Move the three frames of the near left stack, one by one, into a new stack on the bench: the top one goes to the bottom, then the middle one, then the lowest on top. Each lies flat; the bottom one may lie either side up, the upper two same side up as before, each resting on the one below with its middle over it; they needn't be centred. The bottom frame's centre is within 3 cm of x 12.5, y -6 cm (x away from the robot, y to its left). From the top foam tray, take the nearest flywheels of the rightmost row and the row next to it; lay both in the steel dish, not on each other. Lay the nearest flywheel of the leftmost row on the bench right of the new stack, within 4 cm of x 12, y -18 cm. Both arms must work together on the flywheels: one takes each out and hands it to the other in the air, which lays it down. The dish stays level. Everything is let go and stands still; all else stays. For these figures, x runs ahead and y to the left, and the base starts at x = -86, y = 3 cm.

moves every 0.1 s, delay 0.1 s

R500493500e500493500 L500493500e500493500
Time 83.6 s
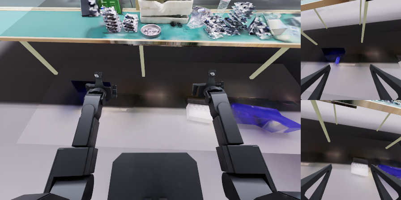C560 R577629350509553585599486498099e583607233 L438630349490554584599514502099e434607231

R500486499e500486500 L501489498e500486499
R500479499e500479500 L501483498e500479499
R500474500e500474500 L501476498e500474499
R501469500e500469500 L501471499e500469499
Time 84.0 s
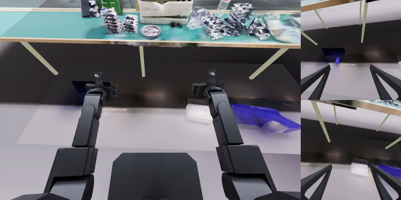C560 R576626347510553584599486497099e580604229 L437627347491554584599514501099e431604229

R501465500e501465500 L501467499e500466500
R500462500e500462500 L501463500e500462500
R499459501e500458499 L501459500e500458499
R500458500e499454499 L501458500e500454499
